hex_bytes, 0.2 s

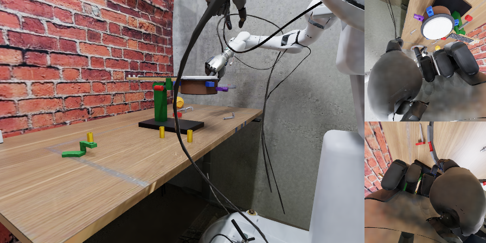R 163 50 1163, -30 90 30, 84 10 53, 3, tips -57 -156 223, -56 -166 222, -30 -140 134, -6 -137 139, 10 -146 127. L 172 -159 726, 27 93 25, -55 -7 83, 33, tips -60 149 218, -59 192 219, -28 153 120, -7 157 116, 12 161 110. Camera 242, 0 22 98, 100 0 0

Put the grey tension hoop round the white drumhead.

7C271778582F7FD7D1FFF800800800800800800800800800800800800800800800800800800800800800A1C800800800800800800800800800800800800800800800
